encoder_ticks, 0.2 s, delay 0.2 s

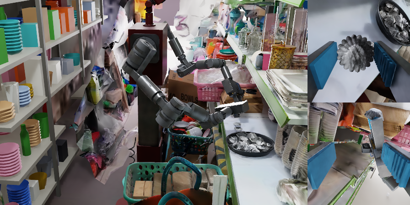R joints 147 -54 -6 74 27 32 16, 470 -114 152, 40 91 -10, -88 35 -33, 58. L joints -119 -96 140 -82 -27 57 -25, 491 -13 94, 36 -67 -66, -53 -72 44, 45. Torso joints 360. Base. Camera 248 -1894 792, -12 93 -34, 99 13 0
3722,1435,1977,2886,2354,2415,2232,58,690,956,3638,1115,1735,2694,1762,45,360,0,0,2048

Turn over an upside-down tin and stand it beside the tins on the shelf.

3722,1434,1977,2886,2354,2415,2232,57,644,881,3741,1210,1855,2844,1711,40,360,0,0,2048
